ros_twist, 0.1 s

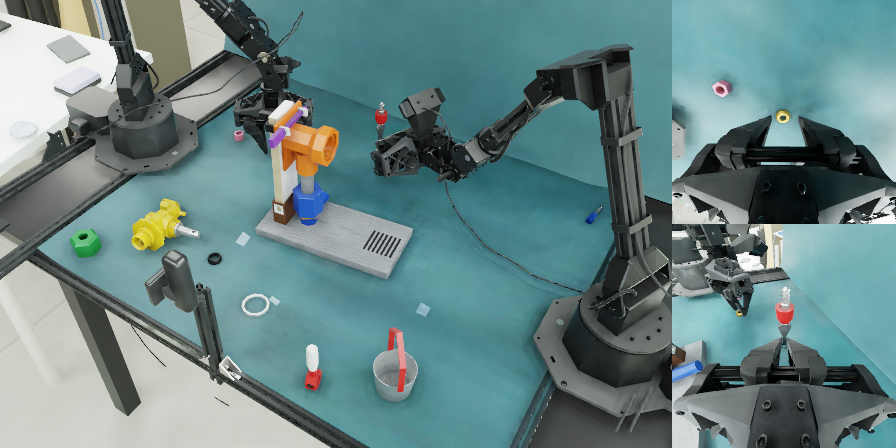R 207 37 68, 32 90 -29, 94 -34 0, 6. L 131 235 24, 2 -4 -100, 50 -86 5, 46. Camera -682 -439 796, 61 40 -69, 55 -84 0

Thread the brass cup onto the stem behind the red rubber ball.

right_twist: {linear: {x: 0.000, y: 0.000, z: 0.000}, angular: {x: 0.00, y: 0.00, z: 0.00}}
right_gripper: {position: 0.000}
left_twist: {linear: {x: 0.015, y: -0.018, z: 0.007}, angular: {x: -0.01, y: 0.04, z: -0.01}}
left_gripper: {position: 0.046}
